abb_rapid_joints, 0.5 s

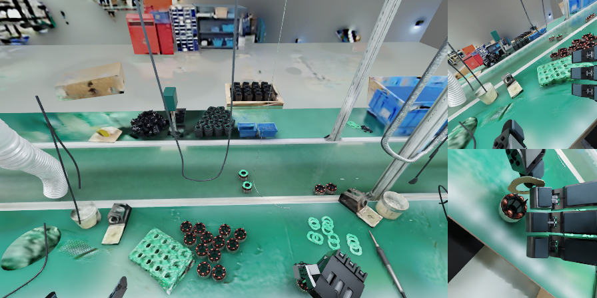R joints 83 -95 -122 -60 84 -100 -50, 304 -275 63, 22 24 -94, -13 97 22, 0, tips -112 -75 122, -84 -79 110, -59 -94 111, -37 -111 104. L joints -9 -65 -158 134 -116 -81 -17, 219 409 141, 89 29 -35, 30 -95 -3, 114, tips -111 41 144, -161 174 130, -136 197 130, -109 215 122. Torso joints 27. Base. Camera 41 2 816, 75 0 -66, 0 -100 0
T_ROB_R: MoveAbsJ [83.4,-94.7,-122.0,-59.9,84.2,-100.1,-49.9], vmax, fine, tool0;
T_ROB_R: g_MoveTo 0.0;
T_ROB_R: Set_thumb [-112.0,-74.8,122.4];
T_ROB_R: Set_index [-84.3,-79.1,109.7];
T_ROB_R: Set_middle [-58.8,-94.0,110.5];
T_ROB_R: Set_ring [-36.6,-111.5,103.5];
T_ROB_L: MoveAbsJ [-8.9,-65.1,-158.3,134.4,-116.3,-81.5,-16.6], vmax, fine, tool0;
T_ROB_L: g_MoveTo 114.0;
T_ROB_L: Set_thumb [-111.4,41.4,144.2];
T_ROB_L: Set_index [-160.9,174.3,129.9];
T_ROB_L: Set_middle [-135.9,196.8,129.7];
T_ROB_L: Set_ring [-108.7,214.7,121.6];
Set_torso [27.0];
Set_base [0.0,0.0,0.0];

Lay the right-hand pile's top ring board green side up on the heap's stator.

T_ROB_R: MoveAbsJ [84.0,-94.3,-122.7,-58.5,85.2,-100.6,-49.1], vmax, fine, tool0;
T_ROB_R: Set_thumb [-112.0,-75.1,122.1];
T_ROB_R: Set_index [-84.5,-79.4,109.7];
T_ROB_R: Set_middle [-58.4,-93.4,110.3];
T_ROB_R: Set_ring [-36.2,-110.9,103.4];
T_ROB_L: Set_thumb [-111.6,41.4,144.1];
T_ROB_L: Set_index [-160.6,174.0,130.1];
T_ROB_L: Set_middle [-135.5,196.3,130.0];
